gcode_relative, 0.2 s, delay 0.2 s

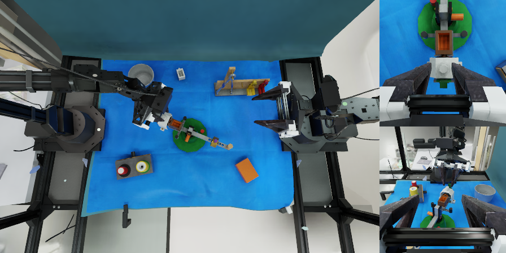R -5 -178 292, -1 100 -2, 100 1 0, 63. L 18 100 161, -19 -49 -85, -92 39 -3, 30. Camera -167 21 772, 23 -2 -97, 0 -100 2

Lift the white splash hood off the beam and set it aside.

T2 G91 G1 X0.5 Y0.3 Z-0.4 A0.0 B0.0 C0.0 S29.7
